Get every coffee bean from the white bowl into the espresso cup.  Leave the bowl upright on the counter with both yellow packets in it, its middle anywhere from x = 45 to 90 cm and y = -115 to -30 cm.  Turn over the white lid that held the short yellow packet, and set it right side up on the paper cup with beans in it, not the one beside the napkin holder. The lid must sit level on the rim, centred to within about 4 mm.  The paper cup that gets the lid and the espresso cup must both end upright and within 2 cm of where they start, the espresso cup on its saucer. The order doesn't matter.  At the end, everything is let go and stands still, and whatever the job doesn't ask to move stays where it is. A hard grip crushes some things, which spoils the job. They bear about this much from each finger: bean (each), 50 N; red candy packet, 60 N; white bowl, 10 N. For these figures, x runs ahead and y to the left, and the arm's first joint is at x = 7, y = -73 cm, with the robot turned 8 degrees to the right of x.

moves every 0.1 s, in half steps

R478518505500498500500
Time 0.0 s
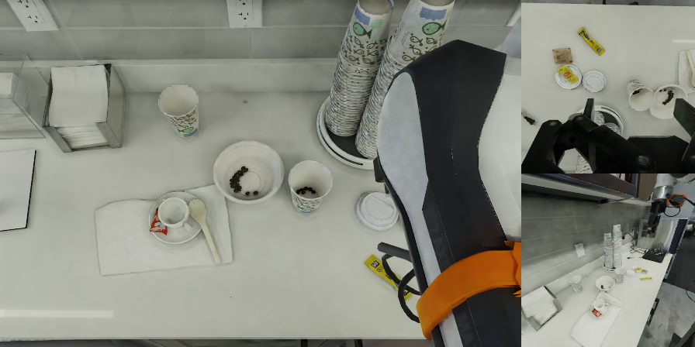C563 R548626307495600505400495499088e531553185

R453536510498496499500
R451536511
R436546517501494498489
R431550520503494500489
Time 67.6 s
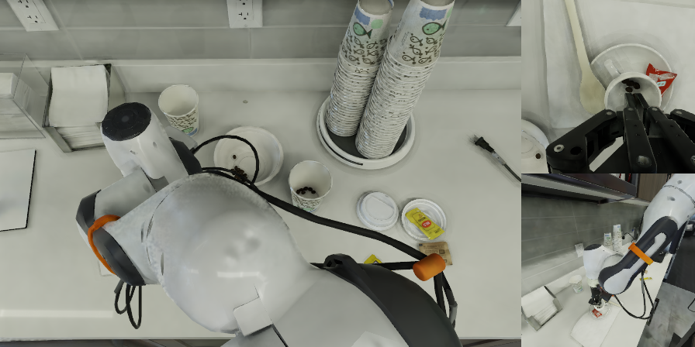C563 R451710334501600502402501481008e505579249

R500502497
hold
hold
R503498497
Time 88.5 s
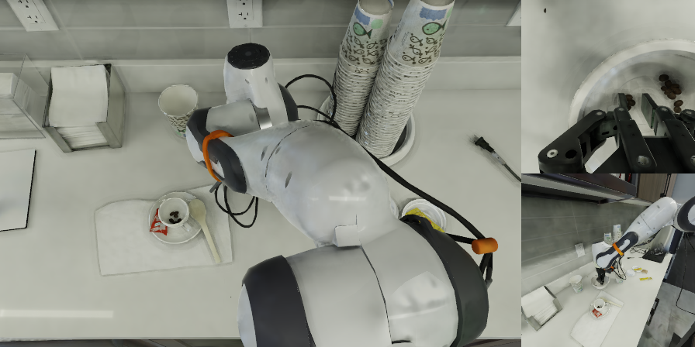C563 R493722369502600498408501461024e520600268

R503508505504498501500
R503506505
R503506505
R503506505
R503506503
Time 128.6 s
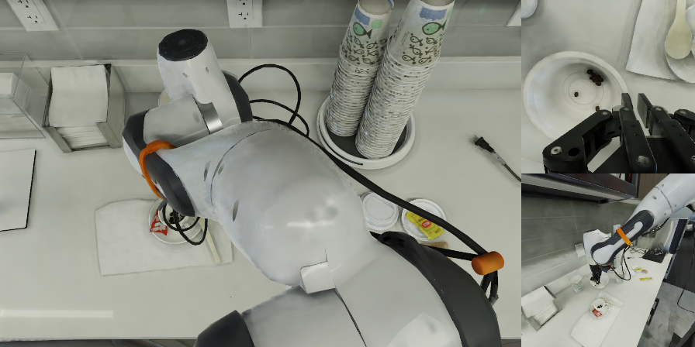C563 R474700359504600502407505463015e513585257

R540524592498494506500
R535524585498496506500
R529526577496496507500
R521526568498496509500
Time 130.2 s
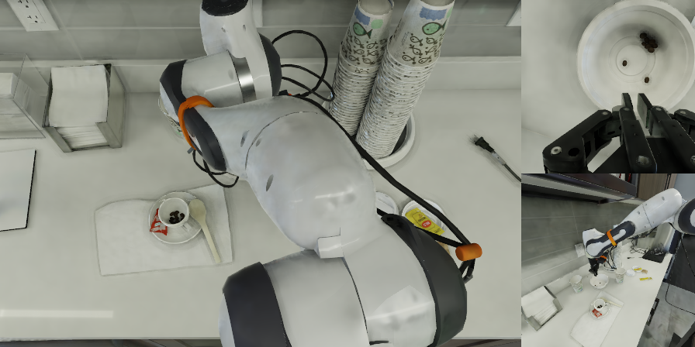C563 R487702379505600501407505462015e516601267

R494518510499496507500
R494518508499496507500
R496516507499496507500
R499512507
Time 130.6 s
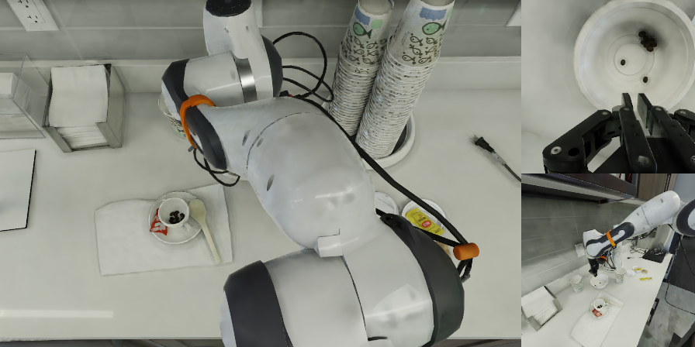C563 R486704380502600501408502461015e516602268

R499506507
R499500504
R496498502
R496498499
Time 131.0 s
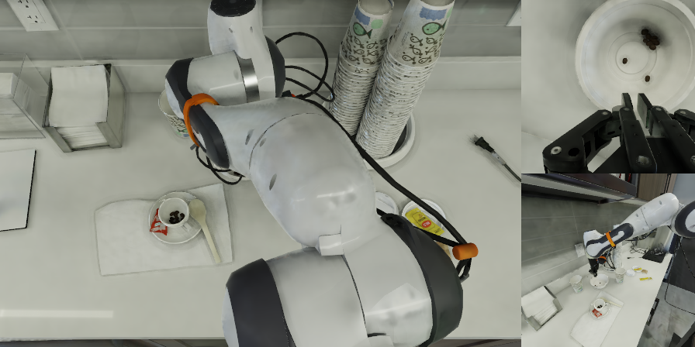C563 R487704380501600501408501460015e516603269

R496498499
R496498499
R496498499
R496498499
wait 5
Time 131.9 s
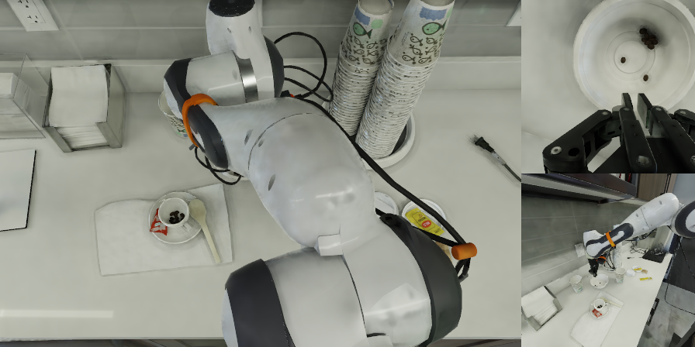C563 R486704380501600501408501460015e516603269

R502504488500514500527
R501508480500528500527
R504514467498542499524
R506518456500550497515
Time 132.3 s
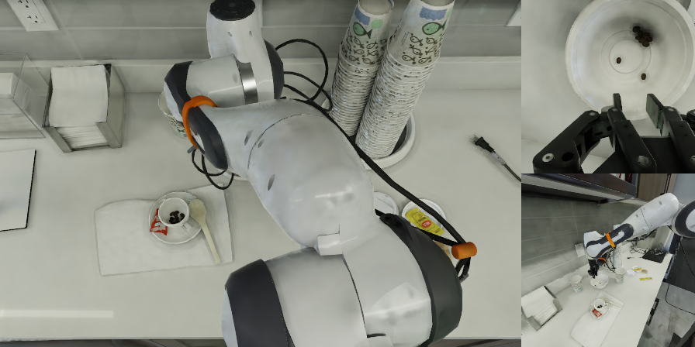C563 R485706380500600501404500471038e516603268

R510516448498556496507
R512512442498558496500
R514510441498560496500
R515508439498560496500
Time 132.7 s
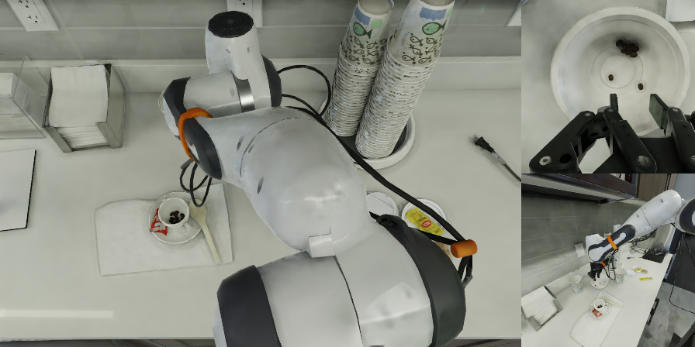C563 R485709375500600501400500498042e515599266

R516516438498560496500
R515526436498558496500
R514536446498544496500
R514540456500528497500
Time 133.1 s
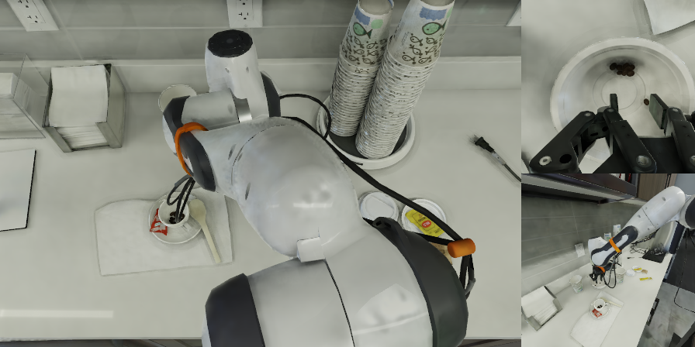C563 R485714369500600500402500522042e513596264

R512538468500516497500
R512532473500510497500
R511526478500508497500
R507518482500506497500
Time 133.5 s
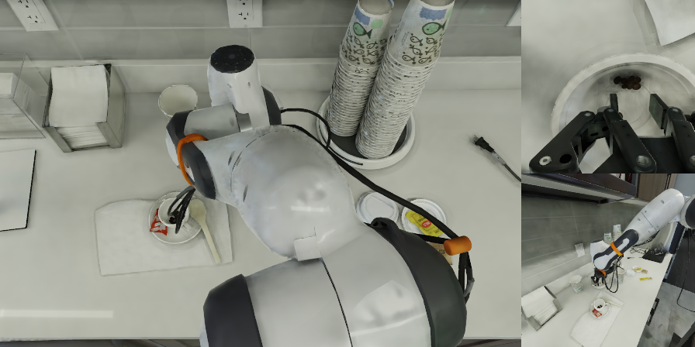C563 R486718367500600500403500526042e513596264

R506518484500506497500
R503518484
R505518485
R505520485
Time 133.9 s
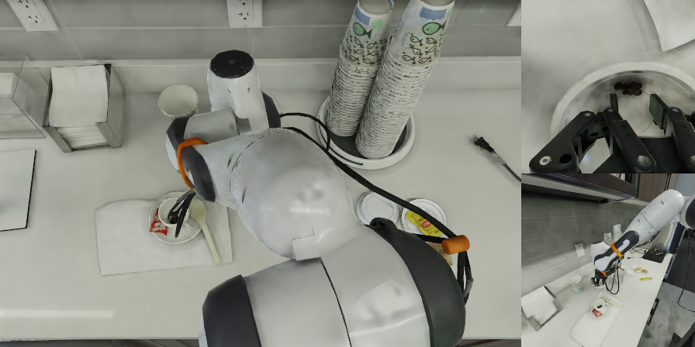C563 R485720365500600500403500526042e513596264

R505522485
R505520485
R505518488
R505514491
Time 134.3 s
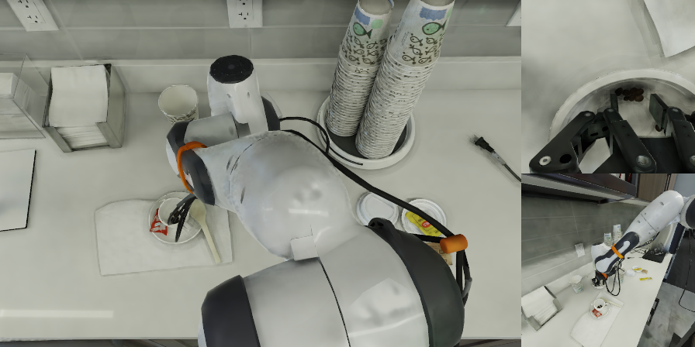C563 R485721364500600500403500526042e512596264

R506510492
R505510494
R505510494
R505508494
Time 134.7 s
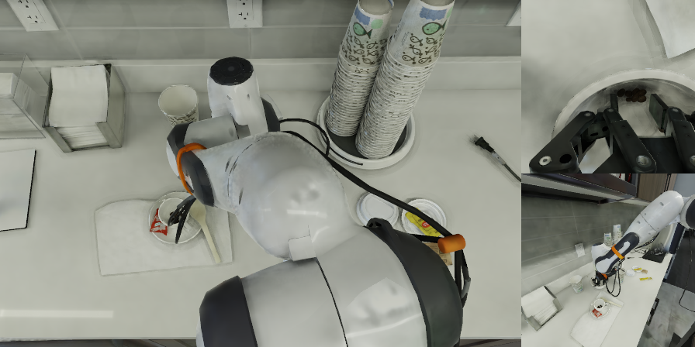C563 R486722364501600500404501527042e512596264

R504506495
R503502497
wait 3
R498498493
R498498487
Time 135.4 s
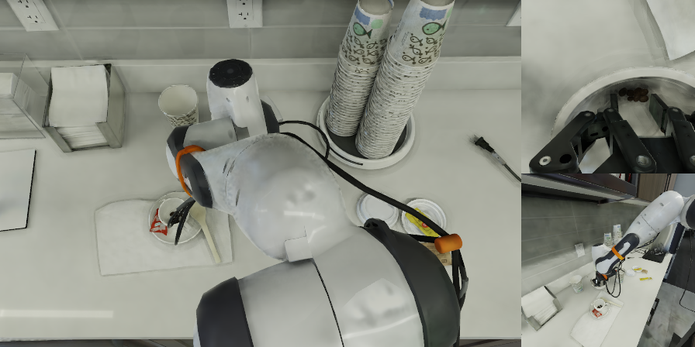C563 R486723364502600500404502528042e512596264

R498498487500500500460
R498498487500500500460
R498498487500498500461
R498500487498498499470
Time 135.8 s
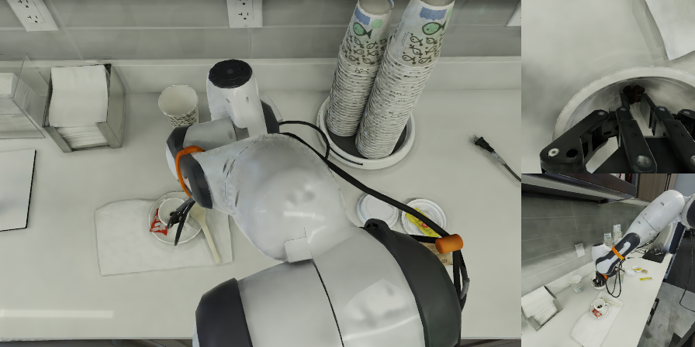C563 R486722363502600500404501528016e511595264

R498500487498498499479
R498500490498498499488
R499500492498500499489
R500502494500500500490
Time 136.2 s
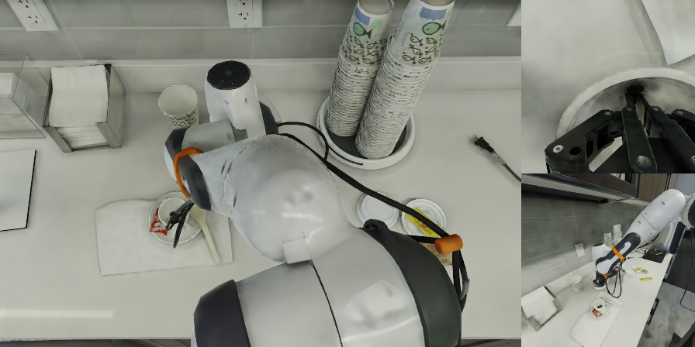C563 R485722363502600500404502528010e511595263

R501500496500500500490
hold
R501500498498500499493
R503500500498500499493
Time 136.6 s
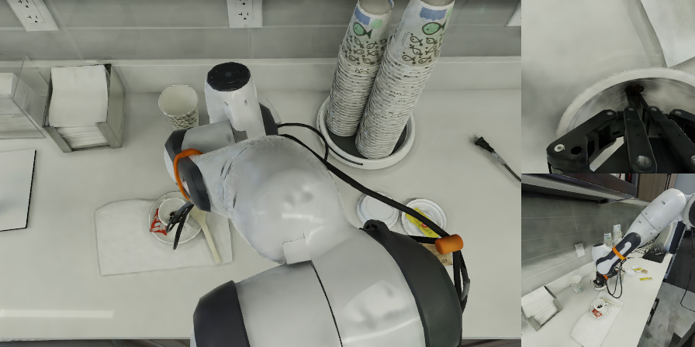C563 R485722362502600500404502528007e511594263

R503500500500500500493
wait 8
R500472500
R497442497
R486400488
R473364479
R451376459
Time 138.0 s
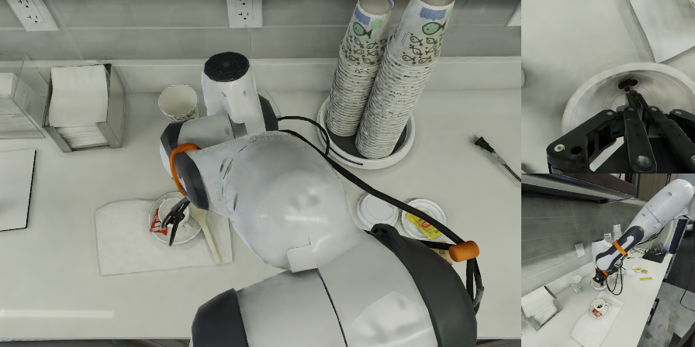C563 R484713361501600501404501528007e511589260

R434402441
R423436430
R441466442
R444478445
